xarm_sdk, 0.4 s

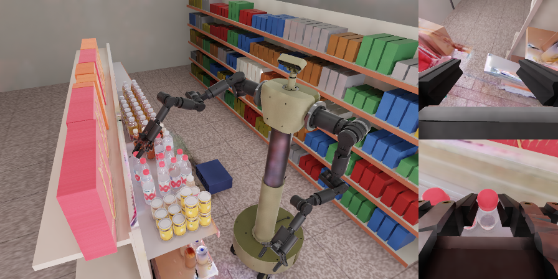R 859 -355 214, 71 2 -70, 4 -100 1, 30. L 591 398 -146, 74 -2 -68, 1 -100 4, 78. Base. Camera 1263 792 1096, -51 -65 -56, -78 62 0
right.set_servo_cartesian([859.0, -354.6, 214.4, 179.4, -45.2, 2.8])
right.set_gripper_position(325)
left.set_servo_cartesian([590.7, 398.0, -146.2, 177.0, -47.3, 2.8])
left.set_gripper_position(850)
base.move(0.0, 0.0, 0.0)

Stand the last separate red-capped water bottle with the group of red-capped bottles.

right.set_servo_cartesian([860.0, -354.4, 216.9, 179.5, -45.5, 2.8])
right.set_gripper_position(465)
left.set_servo_cartesian([590.9, 397.8, -146.0, 177.0, -47.3, 2.8])
